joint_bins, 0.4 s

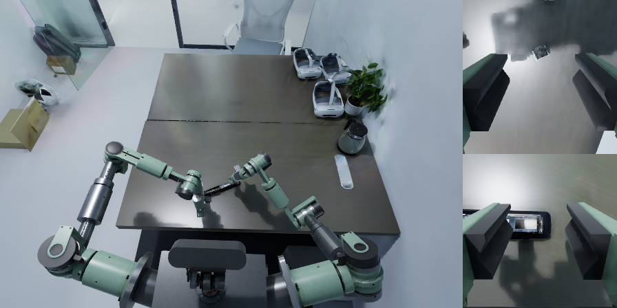R joints 145 -96 -108 -81 14 105 15, 526 -65 67, 39 12 -91, 44 -90 7, 38. L joints 2 78 9 -103 -83 71 -21, 360 110 41, 0 0 -100, -99 -10 0, 47. Camera -124 -50 1249, 56 2 -83, 4 -100 1

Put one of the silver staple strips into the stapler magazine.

125 132 125 123 129 123 131 150 128 128 128 128 128 128 128 163
